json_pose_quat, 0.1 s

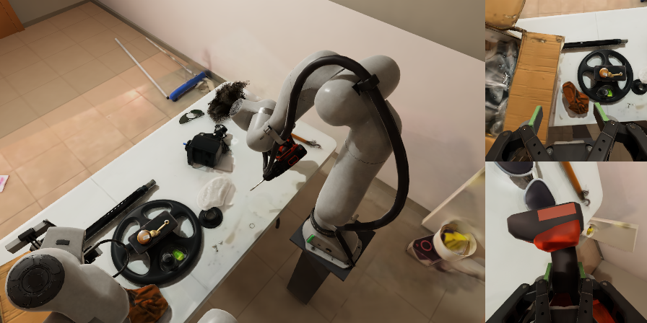R 293 -459 127, -43 -44 -79, -45 -65 61, 47. L 347 364 396, 46 2 -89, 0 -100 -2, 90. Camera -98 266 1125, 40 -45 -80, -75 -66 0
{"right": {"position": [0.293, -0.459, 0.127], "rotation": [0.295, 0.896, -0.301, -0.143], "gripper": 0.047}, "left": {"position": [0.347, 0.364, 0.396], "rotation": [0.009, -0.971, 0.002, -0.237], "gripper": 0.090}}

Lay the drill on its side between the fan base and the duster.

{"right": {"position": [0.293, -0.452, 0.128], "rotation": [0.291, 0.878, -0.366, -0.102], "gripper": 0.007}}
